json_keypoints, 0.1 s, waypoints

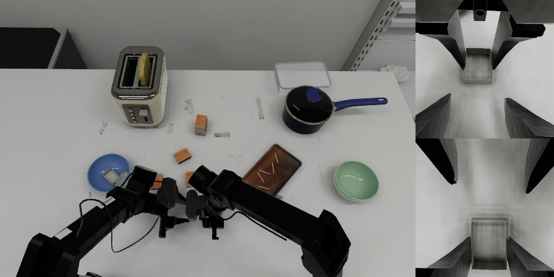R 227 11 15, -1 16 -99, 100 -2 -1, 33. L 229 81 40, -3 -81 -58, -100 2 2, 50. Camera -14 23 902, 50 0 -87, 0 -100 1
{"right": {"points": [227.6, -8.3, 133.3, 200.2, 11.2, 15.1, 253.6, 10.2, 14.6]}, "left": {"points": [232.5, 178.9, 109.7, 194.6, 82.0, 40.5, 264.2, 80.9, 38.9]}}

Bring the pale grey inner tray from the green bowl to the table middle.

{"right": {"points": [227.7, -8.3, 133.5, 190.4, 11.8, 15.4, 264.0, 10.4, 14.8]}, "left": {"points": [233.1, 178.7, 110.7, 194.6, 82.1, 41.0, 265.8, 81.0, 39.6]}}
